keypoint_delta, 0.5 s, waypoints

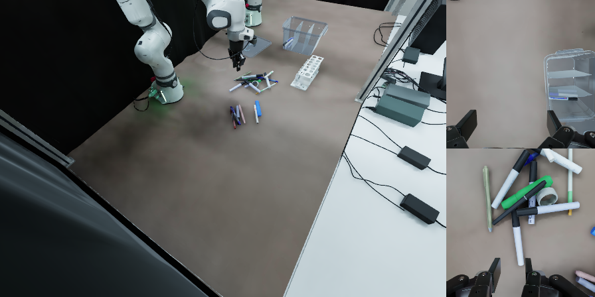R 38 712 1040, 0 100 1, 53 0 -85, 34. L 670 384 1560, 3 100 6, -61 7 -79, 88. Camera 862, -5 83 55, 100 6 0

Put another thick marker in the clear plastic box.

R609512579530499512470499486
